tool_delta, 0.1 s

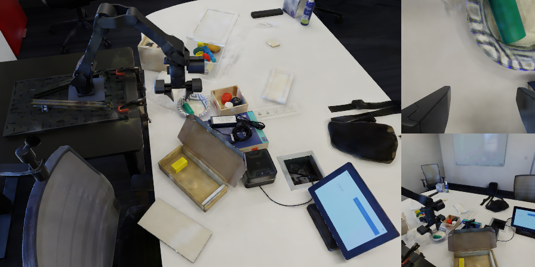R -82 906 891, 0 100 -1, 100 0 7, 44. Camera 1045, 1 79 62, 100 -1 0

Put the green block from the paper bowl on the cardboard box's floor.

R535526504500499467499
